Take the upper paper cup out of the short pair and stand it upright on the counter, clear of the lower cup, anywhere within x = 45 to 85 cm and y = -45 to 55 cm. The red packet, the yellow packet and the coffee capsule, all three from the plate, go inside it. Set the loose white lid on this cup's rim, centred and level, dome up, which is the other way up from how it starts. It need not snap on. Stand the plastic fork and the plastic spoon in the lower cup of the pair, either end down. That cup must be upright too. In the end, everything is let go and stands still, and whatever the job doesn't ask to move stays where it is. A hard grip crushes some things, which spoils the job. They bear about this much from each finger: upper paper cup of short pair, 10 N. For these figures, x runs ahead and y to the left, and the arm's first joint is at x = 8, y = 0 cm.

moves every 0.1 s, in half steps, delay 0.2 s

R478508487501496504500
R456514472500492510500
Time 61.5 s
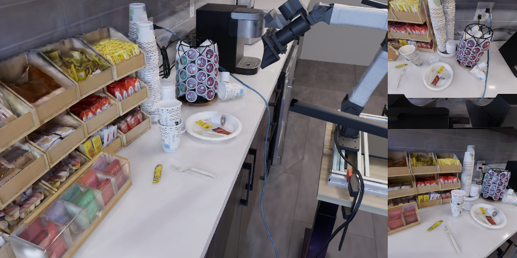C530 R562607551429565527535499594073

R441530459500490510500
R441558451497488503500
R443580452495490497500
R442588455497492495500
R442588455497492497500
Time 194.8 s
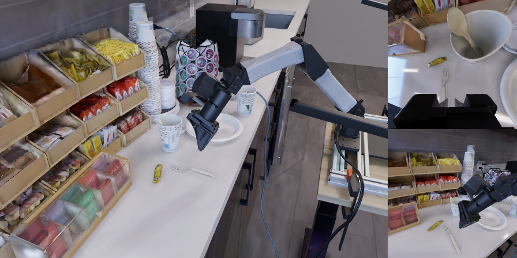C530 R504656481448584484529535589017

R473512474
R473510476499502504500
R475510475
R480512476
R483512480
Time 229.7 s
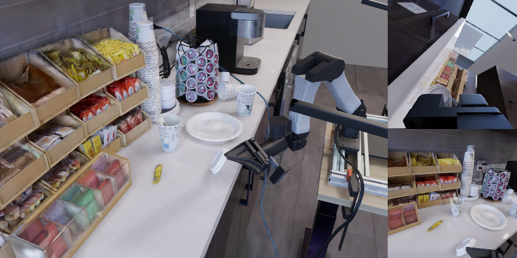C530 R521649464417508444519411459009

R514528490477506473511
R520530491469508464500
R522526497462512462507
R519516502458514463505
R515518509456516463505
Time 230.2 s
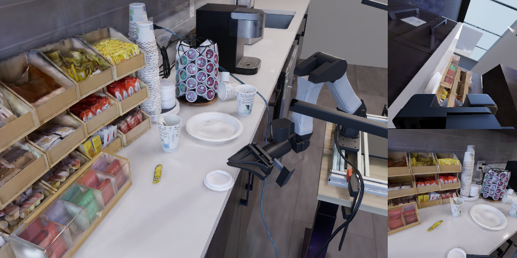C530 R524653461419512443508406468019

R513526511456518461500
R511534512457516459505
R509534512457516457500
R504532516457516459507
R502528518458518463505
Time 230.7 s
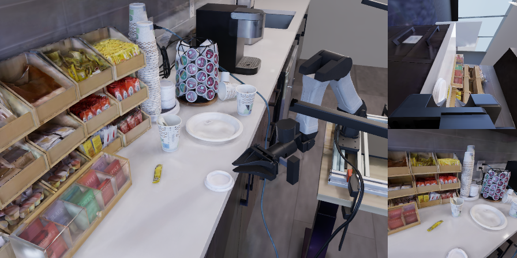C530 R528658461419517444485402492025

R500530516466514471513
R501530514476512479511
R500530510486510487506
R500528510491508490500
R501536512496508491510
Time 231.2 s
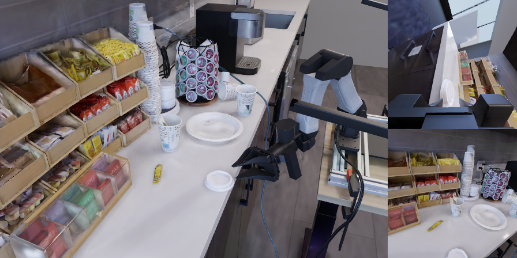C530 R529662461419520445468406512042

R501544512498506490510
R501550514500506490506
R501550512499506488500
R500540510500506490500
R500532510498506492500
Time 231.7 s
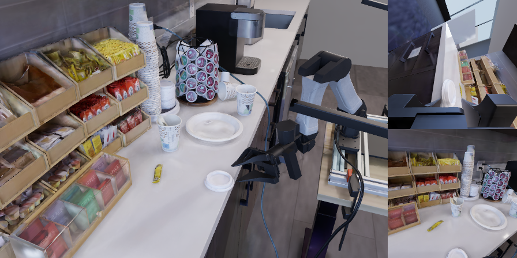C530 R529664461419520445467407516053

R498528511501506494500
R497528511501506494500
R499530513501506494500
R499530513501506494500
R498522511501506496500
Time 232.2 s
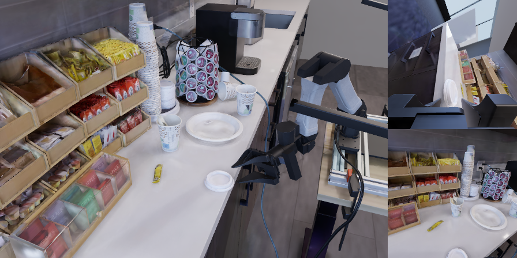C530 R530665461419520445466408517053

R495510505
R495500503
R496498501
R496496499
R497496497
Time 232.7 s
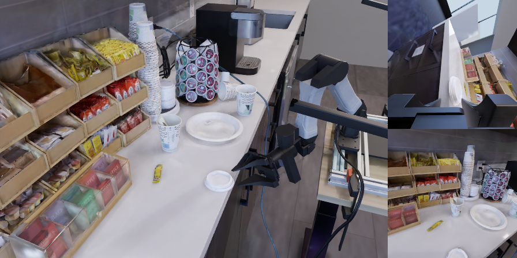C530 R530669462418523447463409517053

R497496497
R495496497
R496498499
R498498499
hold
hold
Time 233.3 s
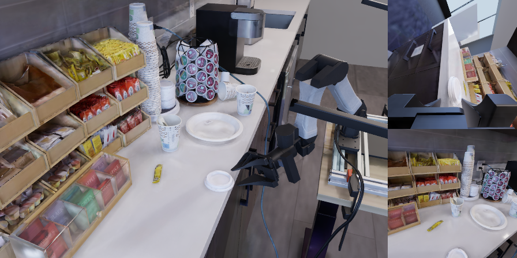C530 R530669462418522447464408517053

hold
R501498494
R499498488500496500500
R496498484
R495500481500494498500
R496504476501494498500
R498506474501492498500
R501508477501494498500
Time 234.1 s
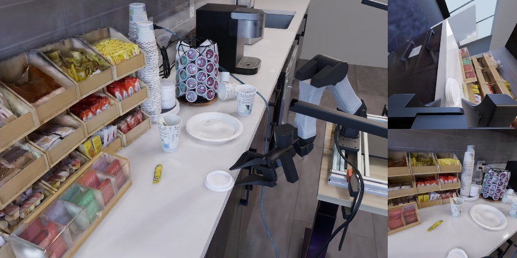C530 R528667461418521447465408518053

R503508479501492496500
R504510476503492495500
R503508477501492498500
R502504473501492498500
R504506472501490498500
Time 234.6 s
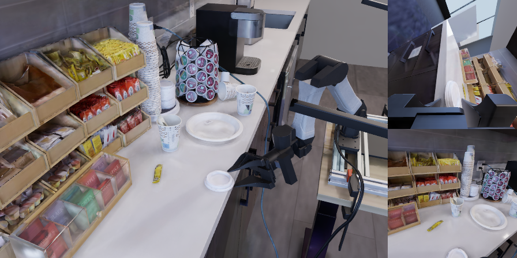C530 R526667459418521446465408518053

R504506474501490498500
R505506480501492498500
R508510484503492497500
R509510485503494497500
R509510485503494497500
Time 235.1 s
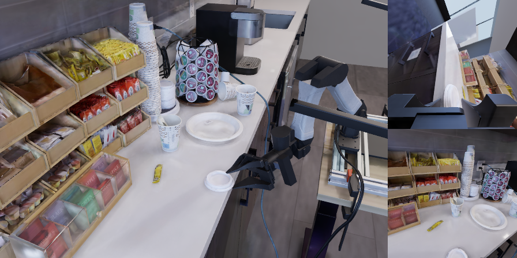C530 R525667456419520445465408518053

R509508487503494497500
R508506490501494498500
R505502495
hold
hold
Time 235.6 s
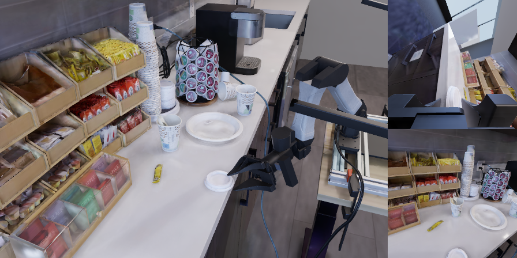C530 R526668455421522443463408516053

hold
hold
R500500502500500500495
R500500502500500500495
R500500502500502500494
R500500502500502500494
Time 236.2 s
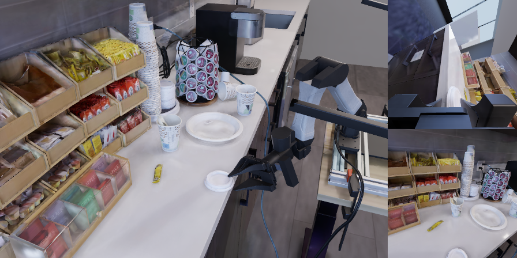C530 R526668454421522442463408516047

R500500502500502500495
R500500502500502500494
R500500502500502500495
R500500502500500500494
R500500502500500500495
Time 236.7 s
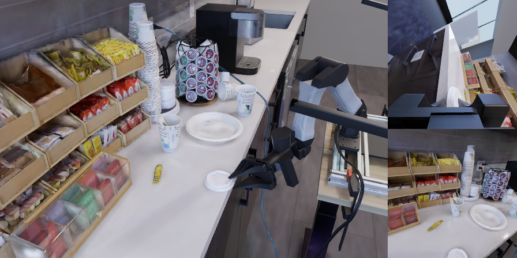C530 R526668454421522442463408516033

R500500502500500500494
hold
hold
hold
hold
